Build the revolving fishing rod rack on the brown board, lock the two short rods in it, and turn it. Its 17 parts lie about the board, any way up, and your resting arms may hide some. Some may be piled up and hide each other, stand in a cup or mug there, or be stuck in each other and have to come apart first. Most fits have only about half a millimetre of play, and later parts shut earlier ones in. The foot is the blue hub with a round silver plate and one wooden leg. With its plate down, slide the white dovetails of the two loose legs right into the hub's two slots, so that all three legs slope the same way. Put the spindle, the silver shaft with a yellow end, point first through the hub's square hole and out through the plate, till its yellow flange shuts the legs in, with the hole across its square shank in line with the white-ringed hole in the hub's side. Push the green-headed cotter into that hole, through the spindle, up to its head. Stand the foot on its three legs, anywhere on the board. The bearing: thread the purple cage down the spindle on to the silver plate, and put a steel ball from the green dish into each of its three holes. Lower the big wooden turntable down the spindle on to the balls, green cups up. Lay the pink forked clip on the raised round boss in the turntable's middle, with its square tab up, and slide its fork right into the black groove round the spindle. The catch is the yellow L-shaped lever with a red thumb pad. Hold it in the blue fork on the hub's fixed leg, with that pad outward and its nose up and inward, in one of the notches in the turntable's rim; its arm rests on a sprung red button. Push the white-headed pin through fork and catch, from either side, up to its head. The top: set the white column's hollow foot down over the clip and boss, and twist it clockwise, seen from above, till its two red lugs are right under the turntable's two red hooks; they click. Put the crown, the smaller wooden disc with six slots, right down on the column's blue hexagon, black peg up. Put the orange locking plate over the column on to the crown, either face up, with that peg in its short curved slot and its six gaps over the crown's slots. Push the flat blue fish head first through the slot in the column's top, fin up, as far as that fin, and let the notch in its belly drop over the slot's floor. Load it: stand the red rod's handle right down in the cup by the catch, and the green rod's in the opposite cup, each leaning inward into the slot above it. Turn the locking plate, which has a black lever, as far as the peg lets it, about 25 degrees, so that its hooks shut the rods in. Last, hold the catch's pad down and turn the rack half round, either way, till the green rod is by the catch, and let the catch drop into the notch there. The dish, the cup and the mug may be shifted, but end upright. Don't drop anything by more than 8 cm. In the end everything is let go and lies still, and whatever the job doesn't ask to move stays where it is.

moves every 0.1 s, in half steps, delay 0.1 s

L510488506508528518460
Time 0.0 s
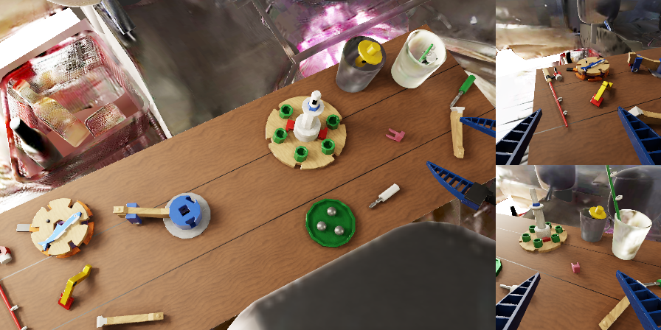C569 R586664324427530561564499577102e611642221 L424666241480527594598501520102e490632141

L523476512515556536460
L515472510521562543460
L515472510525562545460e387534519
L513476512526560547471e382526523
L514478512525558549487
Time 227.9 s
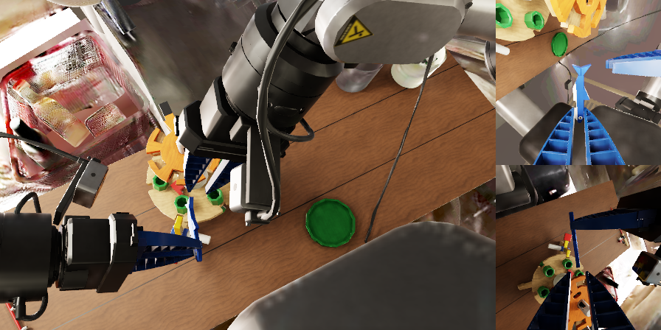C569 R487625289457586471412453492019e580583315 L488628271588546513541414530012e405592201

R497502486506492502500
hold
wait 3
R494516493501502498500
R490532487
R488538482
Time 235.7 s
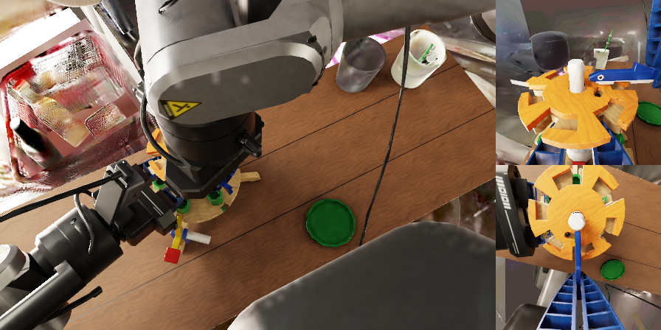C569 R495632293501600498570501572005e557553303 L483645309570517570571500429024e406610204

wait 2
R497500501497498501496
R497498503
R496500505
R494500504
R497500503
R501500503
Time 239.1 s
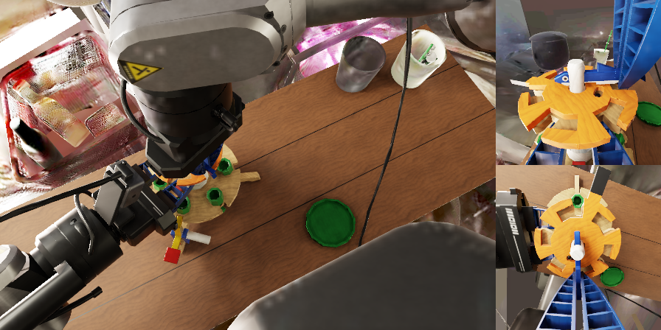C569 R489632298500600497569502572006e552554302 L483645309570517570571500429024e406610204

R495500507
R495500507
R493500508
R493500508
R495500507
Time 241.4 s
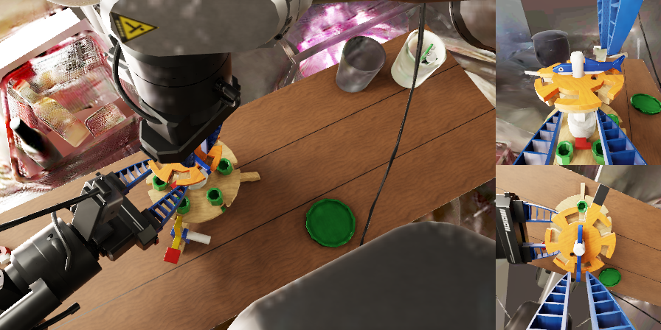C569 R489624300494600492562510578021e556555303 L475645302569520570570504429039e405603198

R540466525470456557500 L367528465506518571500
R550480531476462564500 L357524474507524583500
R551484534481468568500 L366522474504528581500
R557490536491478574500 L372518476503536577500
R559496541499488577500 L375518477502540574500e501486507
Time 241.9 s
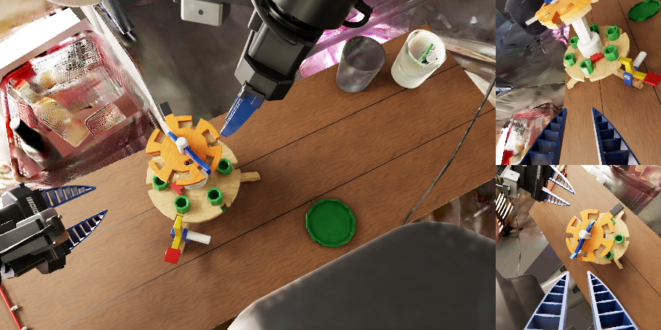C569 R498616307450579464512547587023e590566308 L443652293558559557538542418034e405584193

R567504542513502574500 L379520479497546572500e500500522
R563510541519512566500 L385522479492550568500
R549514524513512538500 L434510493496528537500
R543516526519520527500 L437512491493532534500
R533508520521518522500 L457514489492526525500
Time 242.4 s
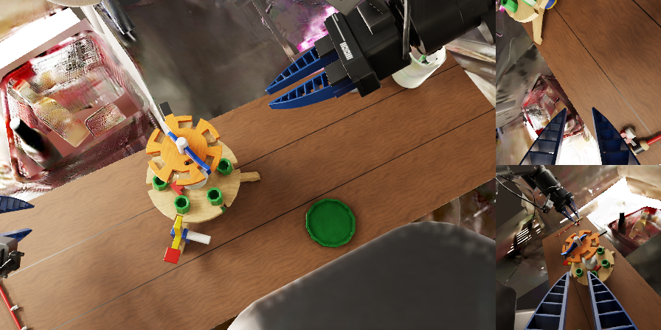C569 R510615316414544474489534593023e619571293 L417657287535586536481545413034e406582198

R542518519520520521500 L435516489491532533500
R534510518520518521500 L455514488492526525500
R548522530530532512500 L438522488488534530500
R536514523526526506500 L459518490489528521500
R549520524531534504500 L441526487484534528500
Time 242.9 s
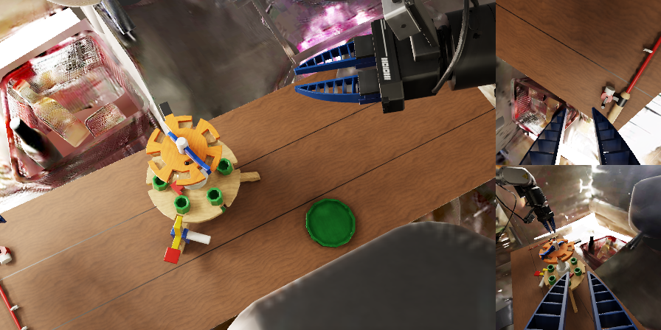C569 R519617323405531501504509600023e628565277 L404662284519596521447528420034e406583207

R563520547551546493500e522476414 L425546482478550534500
R582530559556558480500e536500396 L421564481472552536500
R589532573553556461500e539530410 L459542490484528519500
R591532584549554449500e545582436 L491514496494506504500
R570516589539544440500
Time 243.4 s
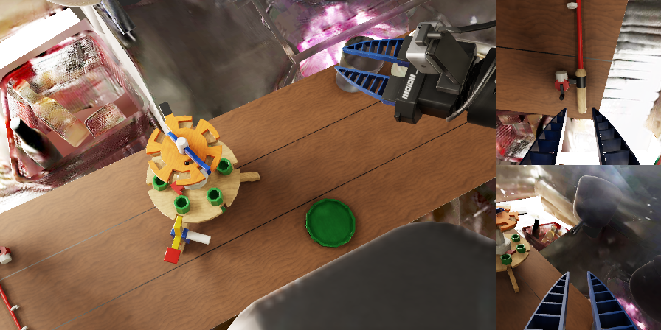C569 R537624338422537551539464585023e633565262 L389671280500600502420501440034e408587218

R549506591532536437500
R526502580525528428500
R507506561517522427500
R493512534508514423500
R492520519499514422500
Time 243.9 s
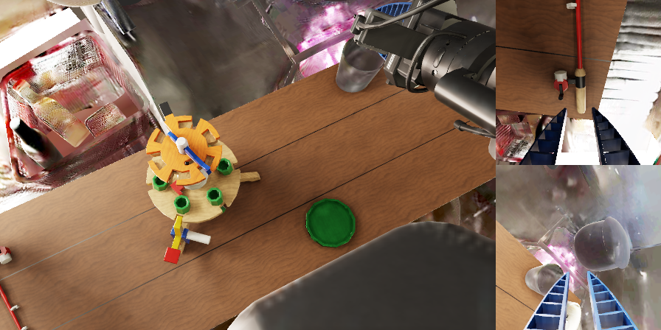C569 R551629358474557578525426563023e627569280 L389671280500600502420501439034e408587218

R505524498493510422500
R522532483489506422500e383518597
R545538473482506423500e403524568 Le502488501
R561548462472508426500 Le502486501
R564540476468506429500 L496498500
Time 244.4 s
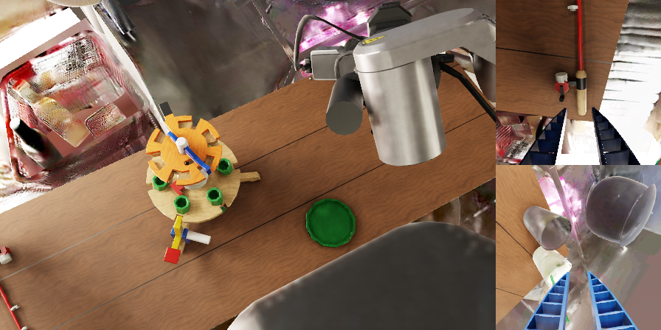C569 R559637355526566571477433571023e599570307 L390672280501600501420501439034e409586218

R558536489468504435500
R552536506468504441500
R545534516468504446500
R524518514482504469500
R507504505496502490500
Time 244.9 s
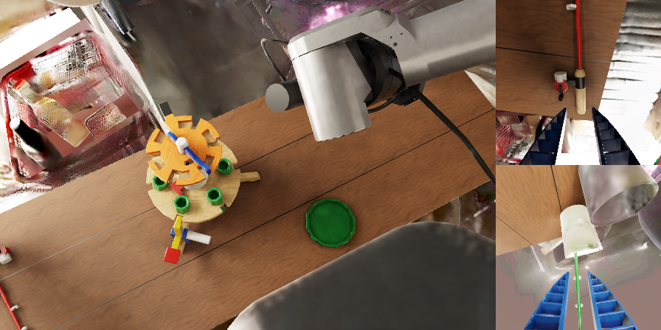C569 R573646354562559552454474585023e583574313 L389672280500600502420501439034e409586219

hold
hold
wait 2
L498516499
L496532498
L499538497
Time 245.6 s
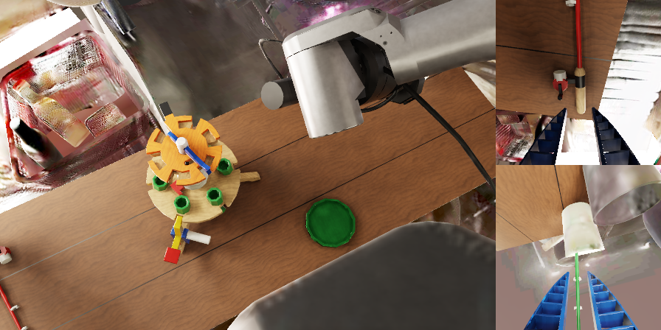C569 R573646354564558551454476585023e581574314 L389673281500600502421502439034e409586219

L499532497
L500526500
L501522498
L503514499500502500467
L501506498500502500467
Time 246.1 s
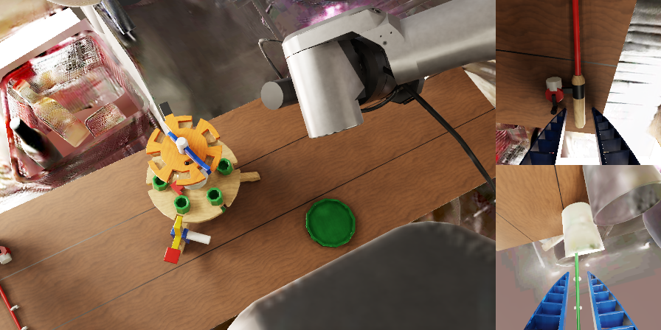C569 R573646354564558551454476585023e581574314 L388679280500600502421502439027e409589220

L501502498500500500480
L501502498500500500486
L503502499498500499486
L503502499498500499486
L501480498
L501458498
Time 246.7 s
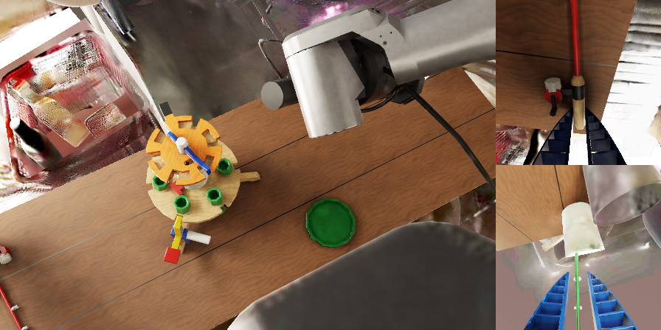C569 R573646354564558551454476585023e581574314 L388680280501600502420501440014e409589220

L499464502
L500484504
hold
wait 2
L553484502505490478490
L604472505510480459490
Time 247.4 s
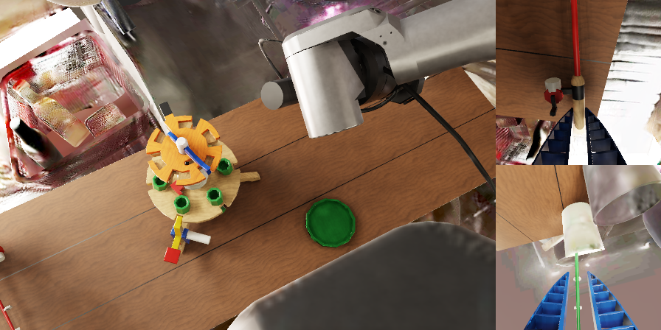C569 R573646354564558551454476585023e581574314 L390674280503600502421504438015e408587218

L627464502510470444490
L630464499507464434490
L624466497502460432490
L618470496496458431490
L615470499490456433490
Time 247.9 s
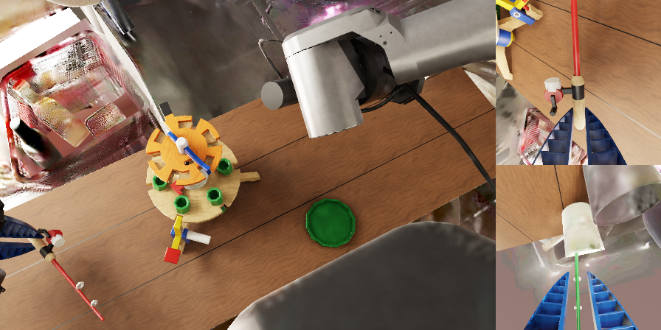C569 R573646354564558551454476585023e581574314 L423665281552584517457542420014e406588209

L611472498488456435490
L610472500483458435490
L608474499479458435490e496538457
L608472505476460436490e497540460
L607472507473460435490
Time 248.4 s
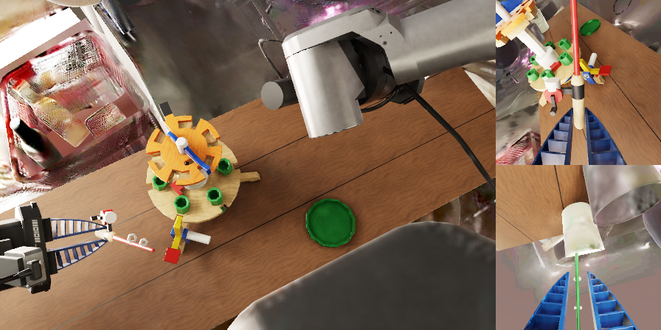C569 R573646354564558551454476585023e581574314 L452657282581546535518537409014e405595200

L602474514470464436490
L599476517471468439490
L582482527477476452490
L566488529480482464490
L533492520490490481490
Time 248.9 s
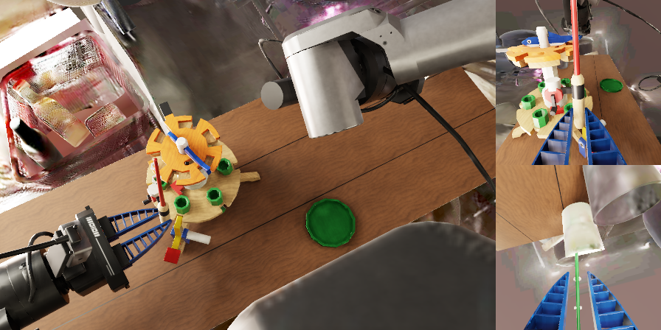C569 R573646354564558551454476585023e581574314 L474650288584514553554497416014e405604196

L514496503496498494490
hold
Le502508496
Le502510496
hold
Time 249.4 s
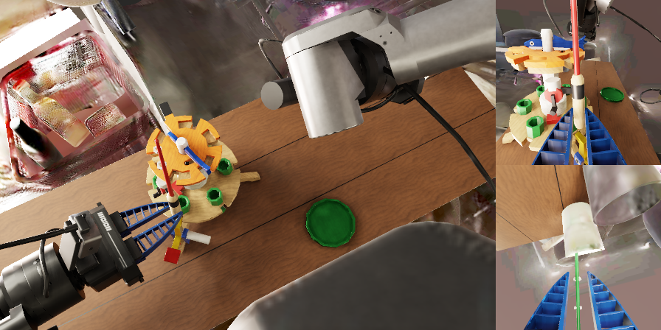C569 R573646354564558551454476585023e581574314 L477650290583512555556491418014e405607196

hold
hold
hold
hold
hold
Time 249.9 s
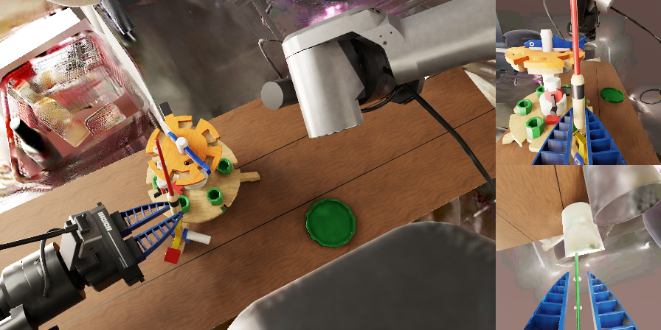C569 R573646354564558551454476585023e581574314 L477650290583512555556491418014e406607196

L499500502
L497500503
L497500507
L499500508
L501500509
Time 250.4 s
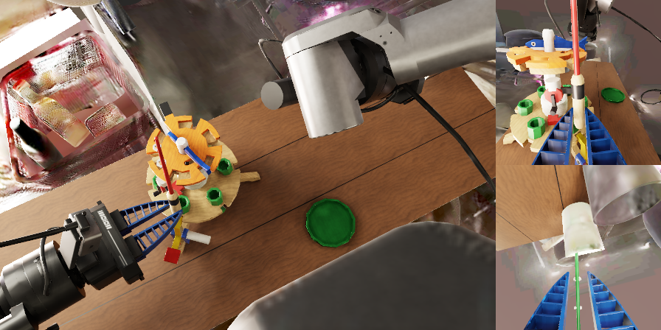C569 R573646354564558551454476585023e581574314 L477650291583511555556491418014e406608197

L500500506
L500502506
L500502506
L499502508
L500502506
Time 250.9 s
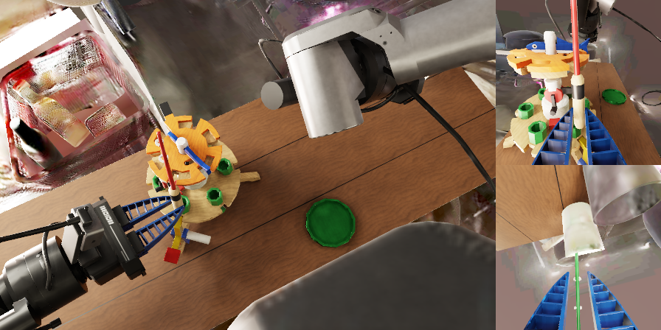C569 R573646354564558551454476585023e581574314 L478649292583511555556491417014e406608198

L500502506
L499502508
L498502510
L500502506
L500502506
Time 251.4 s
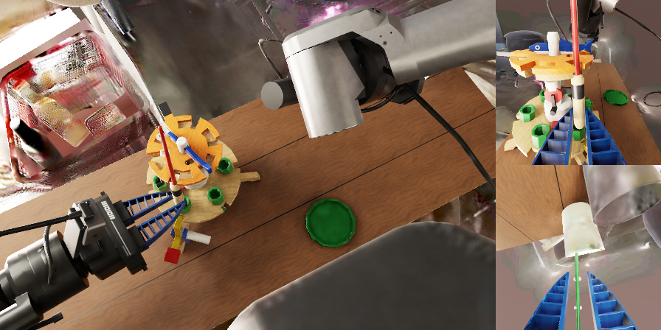C569 R573646354564558551454476585023e581574314 L478649294583511555556491417014e406609199

L500502506
L499502508
L500502506
L498506504
L497510501
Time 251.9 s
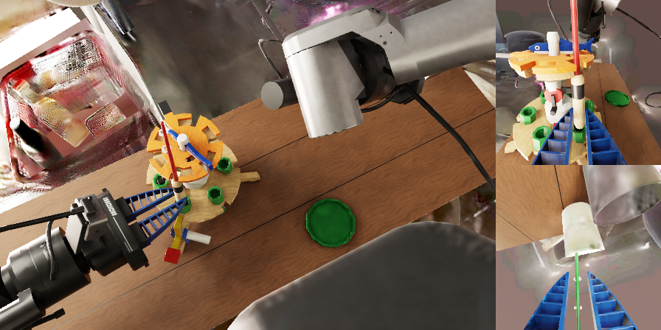C569 R573646354564558551454476585023e581574314 L479649295583511555556491417014e406609200

L497508501
L498508499
L499508497
L499508497
L499508497
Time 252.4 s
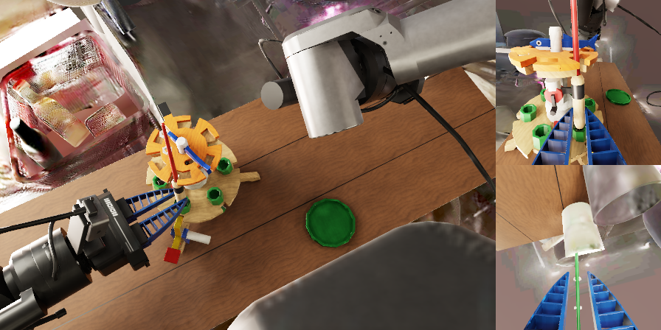C569 R573646354564558551454476585023e581574314 L478651295583511555556492418014e406610201

L498508499
L498510499
L498508499
L499510497
L499510497
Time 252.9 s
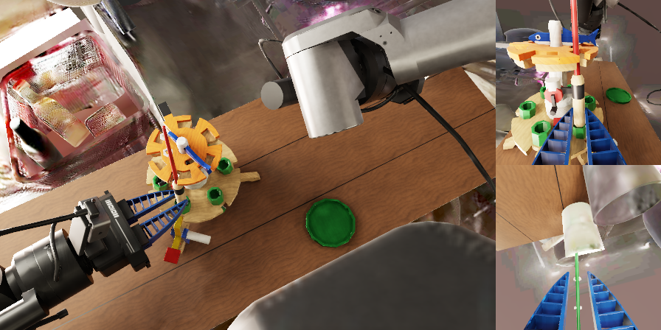C569 R573646354564558551454476585023e581574314 L478652295583511555556492418014e406611201

L499510497
L497510497
L497510497
L498506499
L498504499
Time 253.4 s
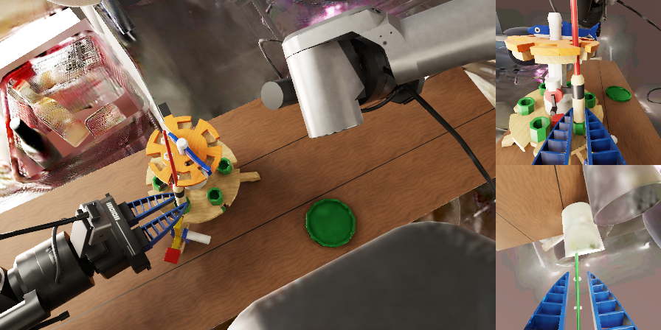C569 R573646354564558551454476585023e581574314 L478654295583511555556492418014e407612201

L498504499
L498504499
L498504499
L498504499
hold
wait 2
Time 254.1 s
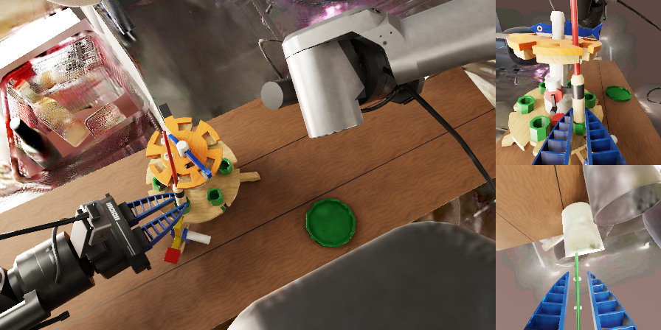C569 R573646354564558551454476585023e581574314 L478654294583511555556492418014e407612201

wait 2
R511514509 L500502500500502500514
R524526516 L500502500500502500513
R532528517 L484500491500500500511
R530524517 L468498483
R517514511499500502477 L429490473496500509500
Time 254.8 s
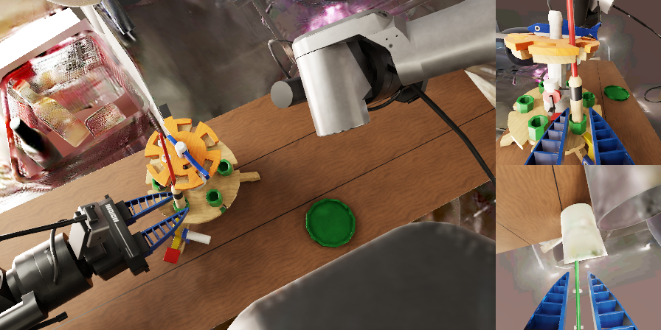C569 R576650357563558551453476585023e583575314 L477655293583511554555491417026e407611200

R509506504498500499477 L403478469495504517500
R502484501500500500488 L380466488491506533500
R500468500 L375462505486508544500
R500458500 L372450523487512547500
R499460502 L376450529488512545500e502462544
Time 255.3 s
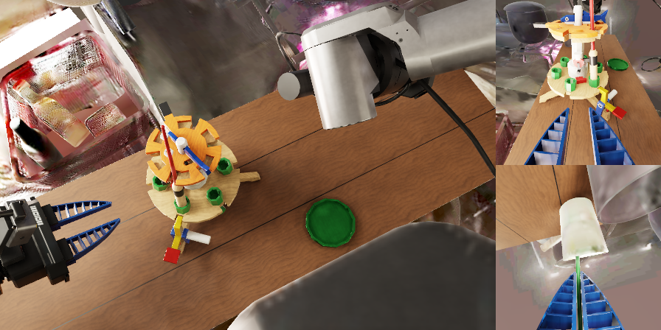C569 R578647358563558551453477585005e585574313 L450651289580538547552496415026e404596197

R499460502 L428464523496508526500e503486529
R500458500 L481476514501502507500
R500458500 L506494500
R500458500 L506492500
R499460502 L504494500
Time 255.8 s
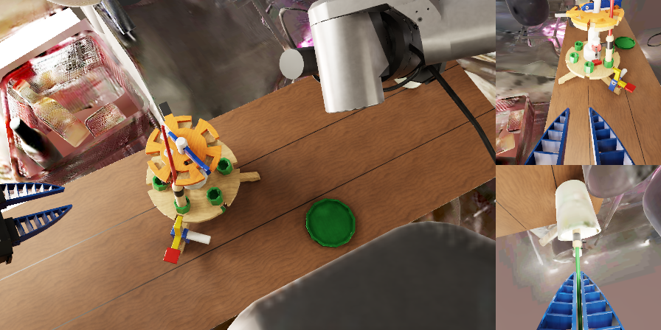C569 R578637358563559551453477585005e588569311 L437646292574552542550500413026e405592202

R499458502 L502494501
R500458500 L502494501
R502458501 L502496501
R501458503
R501458503
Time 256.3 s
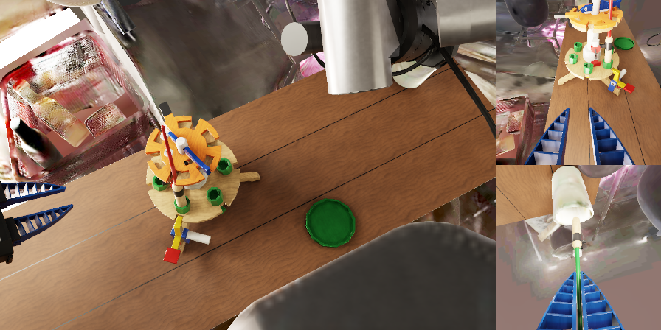C569 R578628358563559551453477585005e588563308 L438646292574552542549500413026e405592202

R502474501
R502490501
hold
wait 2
R459494505509514521496
R416486509519528542496
